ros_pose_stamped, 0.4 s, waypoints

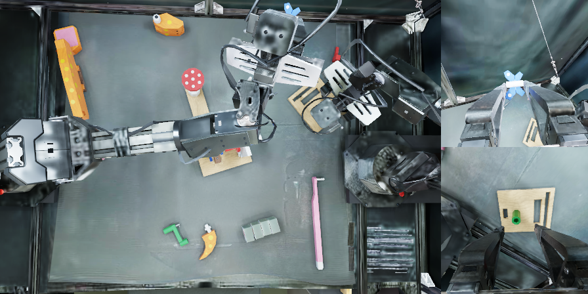R 158 -308 105, -10 4 -99, 79 61 -5, 43. L 254 -135 333, 88 -38 -29, -32 -92 25, 25. Camera 10 10 846, 5 -6 -100, 1 -100 6
right_pose: {position: {x: 0.1583, y: -0.3080, z: 0.1054}, orientation: {x: -0.443, y: -0.895, z: 0.002, w: 0.053}}
right_gripper: {position: 0.0433}
left_pose: {position: {x: 0.2539, y: -0.1355, z: 0.3328}, orientation: {x: 0.801, y: -0.062, z: 0.561, w: 0.197}}
left_gripper: {position: 0.0247}

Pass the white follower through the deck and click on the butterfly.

right_pose: {position: {x: 0.1604, y: -0.3168, z: 0.0920}, orientation: {x: -0.437, y: -0.899, z: 0.006, w: 0.014}}
right_gripper: {position: 0.0439}
left_pose: {position: {x: 0.2534, y: -0.1357, z: 0.3328}, orientation: {x: 0.800, y: -0.063, z: 0.563, w: 0.197}}
left_gripper: {position: 0.0000}
